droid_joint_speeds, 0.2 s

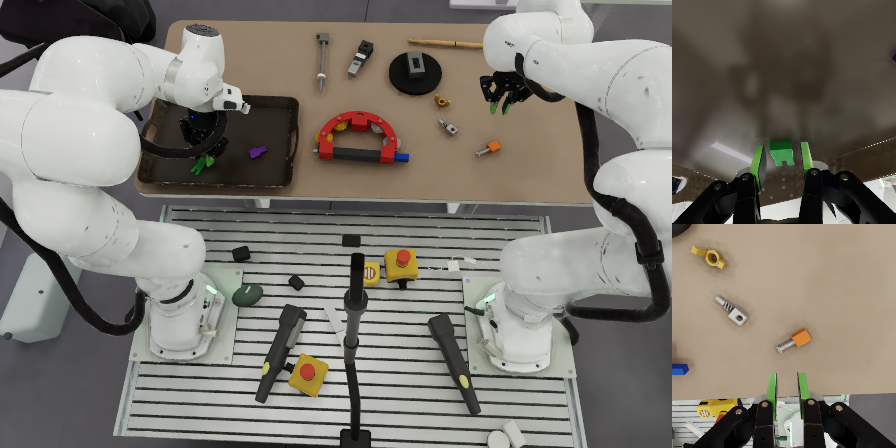R joints 8 -19 2 -139 2 116 11, 412 -342 151, -8 0 -100, 0 -100 0, 24. L joints -5 -10 -5 -149 8 119 19, 328 385 23, -32 19 -93, -50 -86 0, 38. Camera -313 9 1073, 41 2 -91, 4 -100 -1

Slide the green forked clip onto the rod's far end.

[0.00, 0.00, 0.00, 0.00, 0.00, 0.00, 0.00, 0.73, 0.00, 0.02, 0.00, -0.01, 0.01, 0.03, 0.00, 0.56]
